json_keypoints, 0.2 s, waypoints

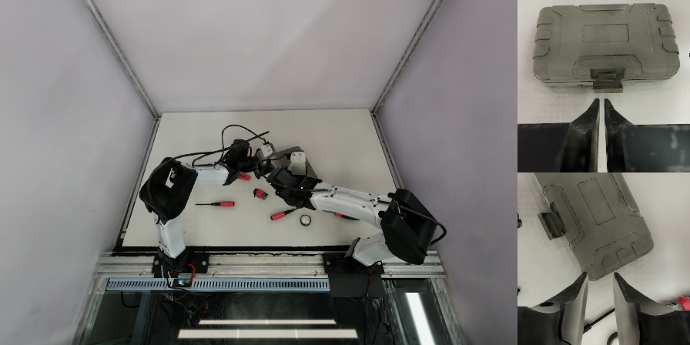R 281 -123 104, 80 -20 -57, -11 -98 19, 26. L 355 -34 77, 30 -87 -39, -95 -33 1, 4. Camera -120 2 851, 51 2 -86, 0 -100 -3
{"right": {"points": [185.5, -99.1, 172.1, 283.7, -100.1, 99.2, 278.7, -145.3, 107.9]}, "left": {"points": [319.8, 70.8, 123.1, 344.0, -37.9, 76.8, 366.9, -30.0, 76.6]}}

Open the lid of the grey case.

{"right": {"points": [185.6, -99.2, 172.0, 283.9, -98.8, 98.9, 278.6, -146.9, 108.1]}, "left": {"points": [319.8, 70.8, 123.1, 325.1, -44.4, 77.0, 385.8, -23.5, 76.4]}}
